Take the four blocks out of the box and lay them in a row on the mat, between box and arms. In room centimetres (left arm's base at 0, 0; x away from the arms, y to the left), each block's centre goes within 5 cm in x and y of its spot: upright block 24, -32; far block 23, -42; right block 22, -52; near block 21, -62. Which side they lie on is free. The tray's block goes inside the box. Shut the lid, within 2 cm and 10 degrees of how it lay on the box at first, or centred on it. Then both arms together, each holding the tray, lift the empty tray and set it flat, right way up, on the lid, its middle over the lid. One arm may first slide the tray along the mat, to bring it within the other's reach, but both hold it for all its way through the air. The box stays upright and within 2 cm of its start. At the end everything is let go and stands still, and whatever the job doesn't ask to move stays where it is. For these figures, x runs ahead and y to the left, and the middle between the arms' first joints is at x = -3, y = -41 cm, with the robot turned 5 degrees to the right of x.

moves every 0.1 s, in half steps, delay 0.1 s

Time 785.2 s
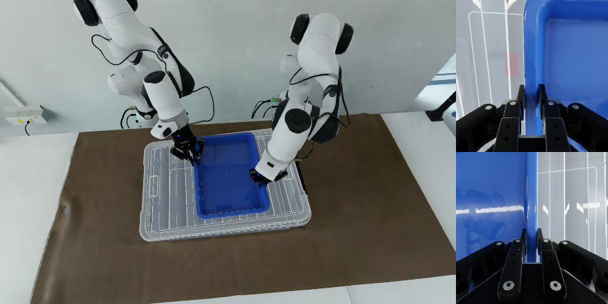C557 R468712365530588463405527487017e387625484 L529713344485599496402484486019e583639459

R496522504 L494510508498498492490
R496520504 L494510508498498492490
R496520504 L494510508498498492490
R496520504498502498533 L494510508498498492530
R496520504498502498533 L494510508498498492530
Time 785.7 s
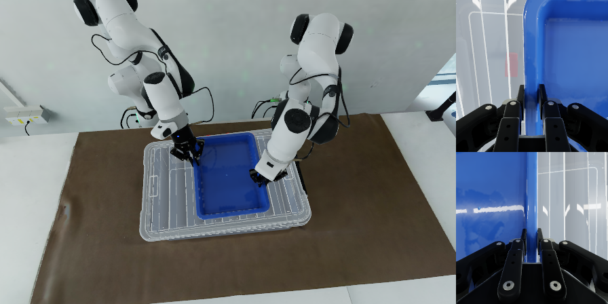C557 R468712365530588463405527487017e387625484 L529713344485599496402484486019e583639458

R496520504498502498533 L494510508498498492530
R494520506498502500522 L498506504497498492521
R494518508500502500509 L506496498496498494509
R494510508 L510488497
R496502506 L512486497
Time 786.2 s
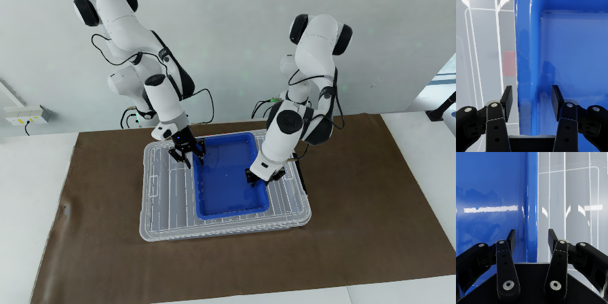C557 R468715365531587462405528487050e388625484 L527716345488599496402487486049e582639458

R498498502 L510486499
R498496502 L508488500
R498496502 L506490502
R498496502 L506494504
R498496502 L502496504
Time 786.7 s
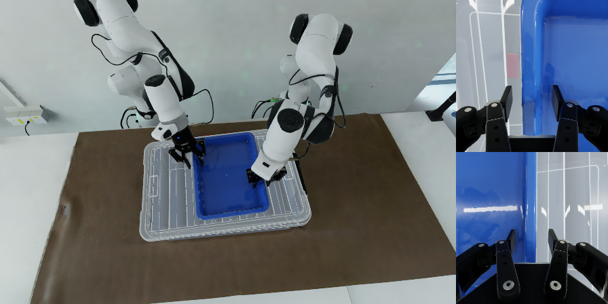C557 R467715365531587462405528487050e387625484 L528715344488599494402487486049e582639459

R491472511 L504474506
R483450519 L505450508
R474420528 L509420513
R466402536 L511402513
R462374534 L516384527
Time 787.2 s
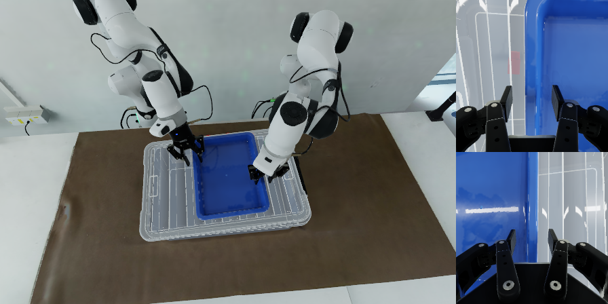C557 R466708367532586461405529487050e384626488 L530705345489599495402488486049e583638461

R460358526 L520374537
R465372518 L518390539
R469392510 L514408535
R478436503 L505448522
R484470499 L495480512
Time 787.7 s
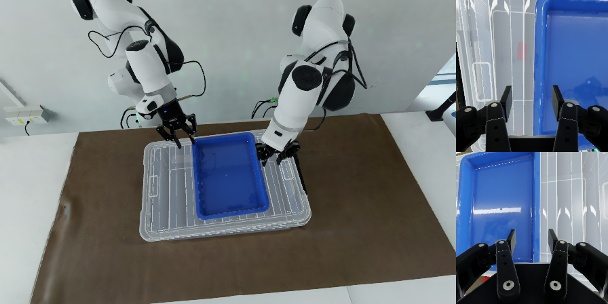C557 R462685371533586460406530487050e379627498 L535684352490599493402489485049e584635466

R488492497502500506500 L490500503
R488500497502500506500 L490508499
R488500497502500506500 L490508499
R488500497502500506500 L490508499
R490498495 L488508499
R492496496 L488506497
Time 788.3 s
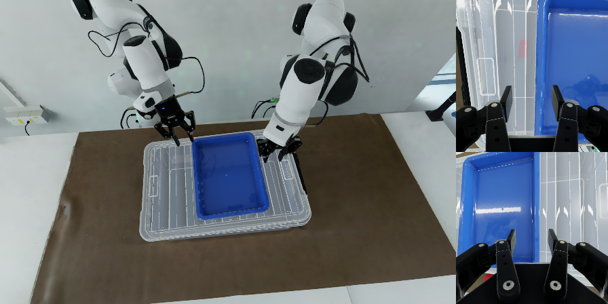C557 R461685371532586461405530488050e378627498 L535684352490599494402489485049e585634467

R494496494 L490506497
R496500494 L494502496
R498502496 L496498496
R500502496 L498496496
R502502498 L500496498
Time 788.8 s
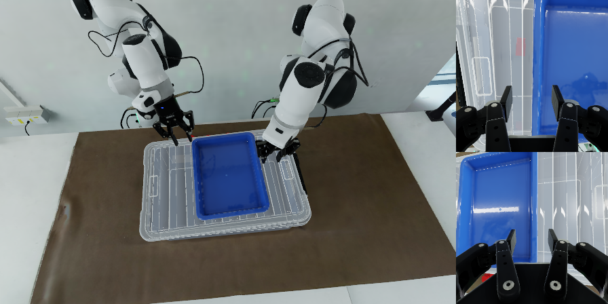C557 R460684371531587461405528487050e378627498 L534685352488599495402488485049e584635466

R502502498
R502502498
R502502498
hold
hold
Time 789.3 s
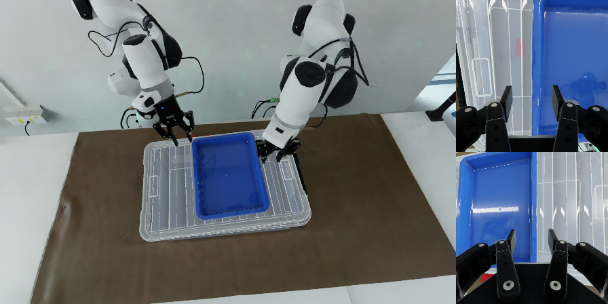C557 R460685371530587461405528487050e379627498 L534684352488599495402487486049e585635466

hold
hold
hold
hold
hold
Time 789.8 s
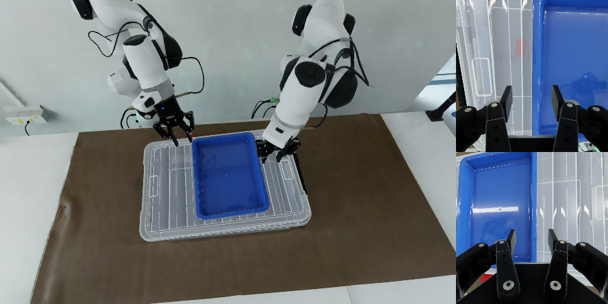C557 R460684370530587461405528487050e379627498 L534684352488599495402487486049e585635466

hold
hold
hold
hold
hold
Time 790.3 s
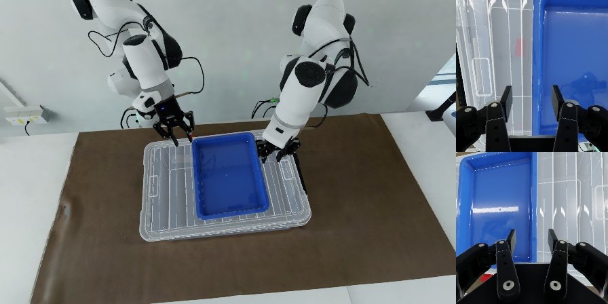C557 R460684370530587461405528487050e379627498 L534684352488599495402487486049e585635466

hold
hold
hold
hold
hold
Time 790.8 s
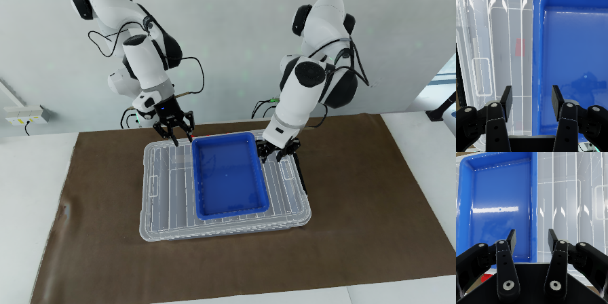C557 R460684370530587461405528487050e379627498 L534684352488599495402487486049e585635466

done
